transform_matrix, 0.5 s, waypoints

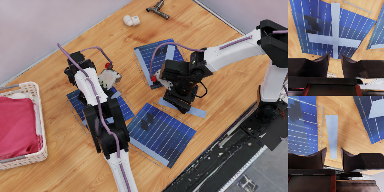R 224 -116 23, 21 11 -97, 46 -89 0, 52. L 425 141 36, 0 -25 -97, -100 -8 2, 38. Camera -190 460 1186, 39 -36 -85, -68 -74 0
right matrix: 0.863 0.458 0.213 0.224 0.444 -0.889 0.111 -0.116 0.241 -0.001 -0.971 0.023; gripper: 0.052
left matrix: 0.080 -0.997 0.004 0.425 -0.964 -0.078 -0.255 0.141 0.254 0.017 -0.967 0.036; gripper: 0.038

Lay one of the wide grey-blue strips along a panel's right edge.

right matrix: 0.862 0.455 0.222 0.226 0.440 -0.891 0.114 -0.113 0.250 0.000 -0.968 0.003; gripper: 0.053
left matrix: 0.077 -0.997 0.002 0.424 -0.965 -0.075 -0.250 0.142 0.250 0.018 -0.968 0.007
